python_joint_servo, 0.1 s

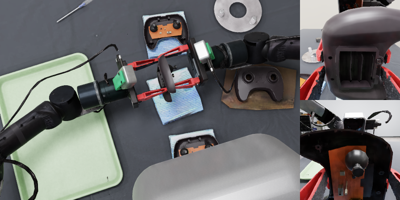R joints 6 140 -89 99 -41 -132, 409 -52 153, 2 99 10, 100 -2 -1, 69. L joints -8 151 -90 -88 30 123, 410 -32 138, -2 -100 -1, -100 2 0, 66. Camera 174 68 1002, 21 -7 -98, -31 -95 0
right.servo_j([0.109, 2.449, -1.548, 1.724, -0.711, -2.302])
right.gripper.move(0.069)
left.servo_j([-0.134, 2.636, -1.576, -1.535, 0.530, 2.151])
left.gripper.move(0.066)

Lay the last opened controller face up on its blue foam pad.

right.servo_j([0.109, 2.449, -1.546, 1.724, -0.709, -2.302])
right.gripper.move(0.027)
left.servo_j([-0.134, 2.636, -1.576, -1.535, 0.531, 2.151])
left.gripper.move(0.032)
